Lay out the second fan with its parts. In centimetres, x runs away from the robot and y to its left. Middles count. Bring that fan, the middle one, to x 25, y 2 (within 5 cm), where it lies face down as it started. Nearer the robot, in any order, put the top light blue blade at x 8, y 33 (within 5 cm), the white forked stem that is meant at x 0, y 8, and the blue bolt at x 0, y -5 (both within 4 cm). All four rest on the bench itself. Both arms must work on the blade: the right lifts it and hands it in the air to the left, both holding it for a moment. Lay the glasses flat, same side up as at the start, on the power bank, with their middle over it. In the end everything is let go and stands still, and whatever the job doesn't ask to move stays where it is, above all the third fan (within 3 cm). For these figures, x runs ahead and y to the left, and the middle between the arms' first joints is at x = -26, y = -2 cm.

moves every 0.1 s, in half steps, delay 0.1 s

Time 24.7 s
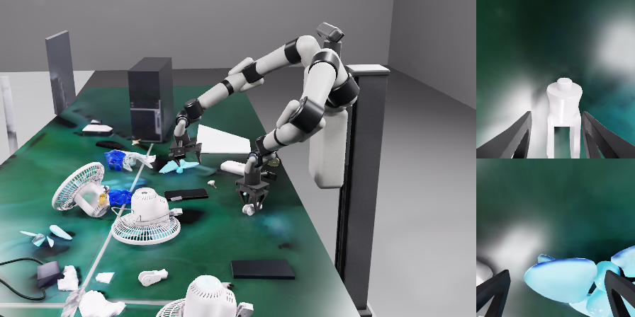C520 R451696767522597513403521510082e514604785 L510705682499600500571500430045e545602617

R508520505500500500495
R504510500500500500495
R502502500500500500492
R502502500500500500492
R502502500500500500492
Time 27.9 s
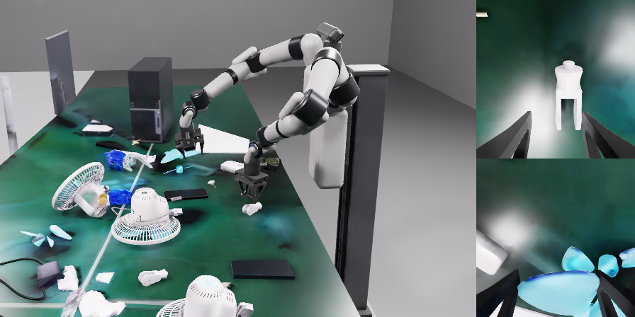C520 R456685763518597517403520490065e518594789 L509695682496600502568504427045e548596616

R525486468501460506500 L495462493512518503500
R525486468501460506500 L496470496514522505500
R525486474502462504500 L491470493513522509500
R523486474502462504500 L483470490513522511500
R523486470501462506500 L479470490513524513500
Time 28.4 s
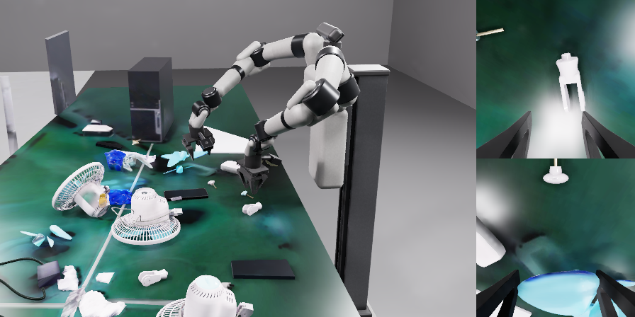C520 R463682754508597522412517457065e521588791 L509687683494599514552515416045e555588614

R525486470501462506500 L477470488511524513500
R525486470502460504500 L481470488511524511500
R523486470502460504500 L479470488511524511500
R523488468500462504500 L479470488511522511500
R525488468500462504500 L481472490511522513500
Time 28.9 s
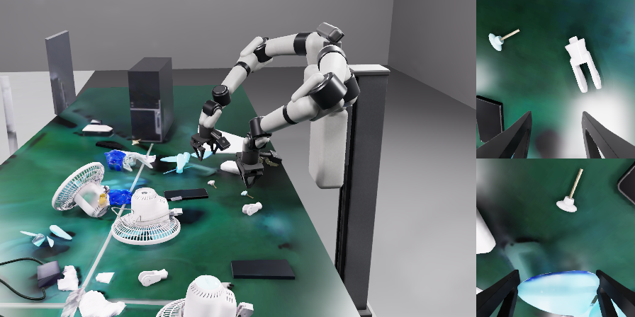C520 R469679745497597523431514429065e524584792 L505680682490596527529529409045e558584613

R525488468500462504500 L481472490511524513500
R525486468498462504500 L483472490511524511500
R525486468498460504500 L481470490513524511500
R525488470498462504500 L481470490513524511496
R525488468498462504500 L481472490511524511500
